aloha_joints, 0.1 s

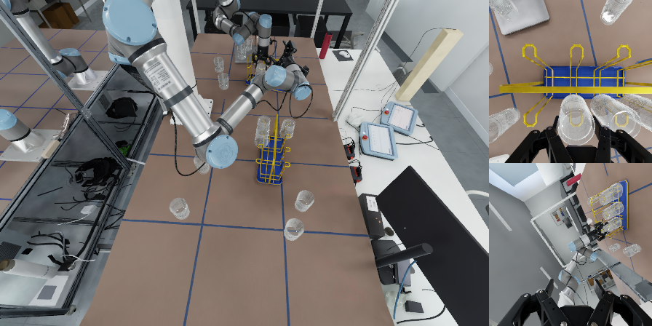R joints 59 -53 99 -145 226 1, 527 -84 489, -27 96 5, -49 -10 -86, 88. L joints -46 -112 -111 -83 -121 -130, 467 297 169, -1 0 -100, 97 -25 -1, 71. Camera 403 -1122 1004, -2 57 -82, 100 5 1
[-0.810, -1.961, -1.934, -1.446, -2.112, -2.277, 0.81, 1.030, -0.923, 1.732, -2.536, 3.945, 0.022, 1.00]

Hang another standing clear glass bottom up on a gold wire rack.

[-0.803, -1.957, -1.926, -1.460, -2.106, -2.286, 0.51, 1.030, -0.924, 1.732, -2.536, 3.945, 0.022, 1.00]
